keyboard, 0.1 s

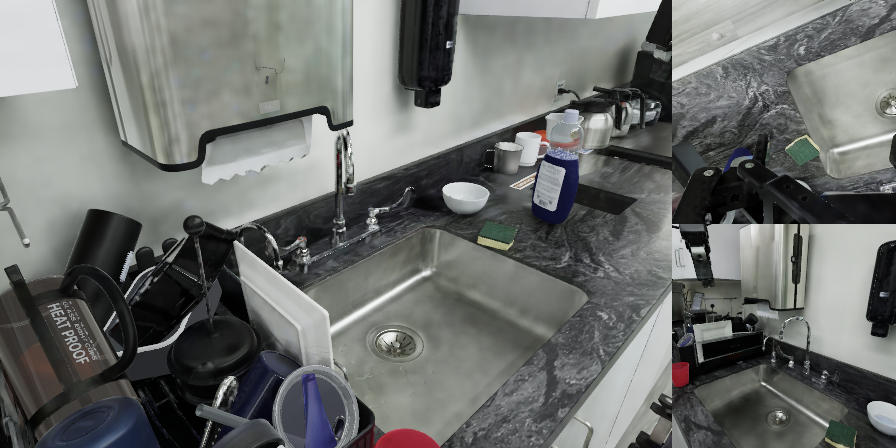R 442 103 588, 6 98 18, -95 11 -31, 88. Camera 668, -1 47 88, 100 2 0

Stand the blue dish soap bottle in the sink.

> d2 f1 w13 i1 e1 j1
